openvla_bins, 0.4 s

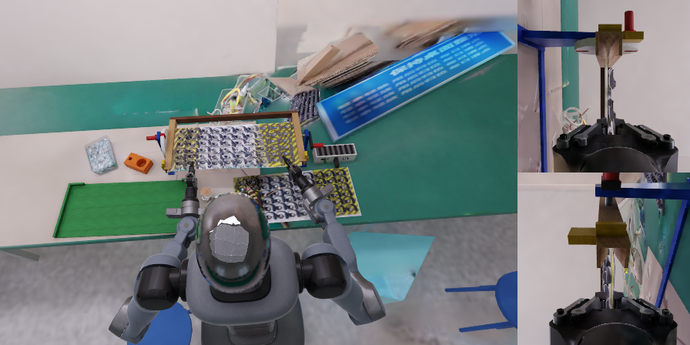R 111 -63 1255, -52 -74 43, 1 50 87, 9. L -290 -37 1243, -7 -87 50, 0 -50 -87, 9. Camera 1245, 0 -47 -88

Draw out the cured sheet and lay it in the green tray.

133 196 89 128 128 128 0 133 196 88 128 128 128 0
